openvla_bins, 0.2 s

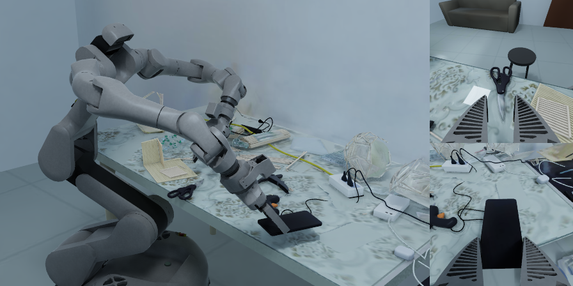R 177 226 1461, 56 66 50, 39 33 -86, 85. L -45 63 1880, -37 85 -36, -86 -17 49, 55. Camera 792, 0 -94 -34

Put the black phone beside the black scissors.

110 118 139 128 120 125 95 128 128 128 128 128 128 120
